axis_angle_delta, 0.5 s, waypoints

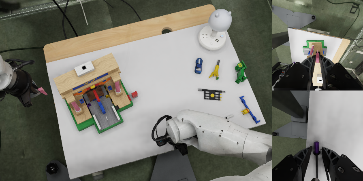R 238 -232 50, 0 3 -100, 99 12 1, 28. L 468 182 307, 4 -26 -97, 98 19 -1, 9. Camera 83 -37 1230, 31 -8 -95, -26 -96 0

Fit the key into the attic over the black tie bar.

right position: 0.1 0.2 -1.2; rotation: 0.91 -0.01 0.41 0.2; gripper: 2.4
left position: 0.0 -0.1 0.1; rotation: 0.69 -0.16 -0.71 0.2; gripper: 0.0
